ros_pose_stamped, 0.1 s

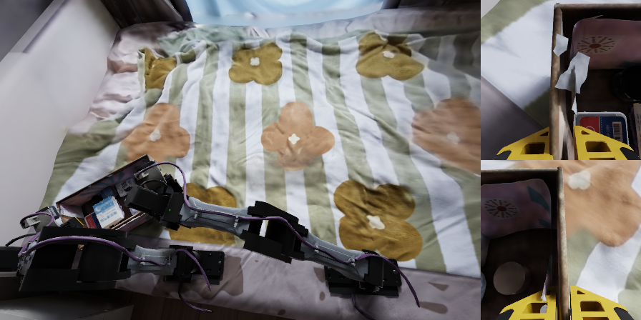R 245 363 125, 71 47 -52, 54 -84 -1, 4. L 92 632 123, 63 42 -65, 55 -83 0, 8. Camera -1 9 792, 42 12 -90, 5 -99 -11
right_pose: {position: {x: 0.2452, y: 0.3627, z: 0.1255}, orientation: {x: -0.837, y: -0.243, z: -0.469, w: 0.144}}
right_gripper: {position: 0.0044}
left_pose: {position: {x: 0.0922, y: 0.6320, z: 0.1233}, orientation: {x: -0.870, y: -0.261, z: -0.400, w: 0.122}}
left_gripper: {position: 0.0079}

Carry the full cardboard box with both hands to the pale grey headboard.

right_pose: {position: {x: 0.2490, y: 0.3561, z: 0.1068}, orientation: {x: -0.843, y: -0.236, z: -0.461, w: 0.145}}
right_gripper: {position: 0.0002}
left_pose: {position: {x: 0.0942, y: 0.6295, z: 0.1279}, orientation: {x: -0.861, y: -0.243, z: -0.425, w: 0.137}}
left_gripper: {position: 0.0016}
